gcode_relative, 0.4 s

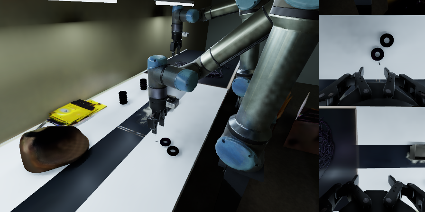R 570 -342 232, 0 0 -100, 1 100 0, 87. L 365 311 60, 0 0 -100, 1 100 0, 64. Camera 67 858 536, 41 -76 -50, -88 -47 0

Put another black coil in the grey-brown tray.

T1 G91 G1 X0.0 Y0.0 Z0.0 A0.0 B0.0 C0.0 S87.6
T2 G91 G1 X-31.2 Y10.8 Z-13.2 A0.0 B0.0 C0.0 S64.4
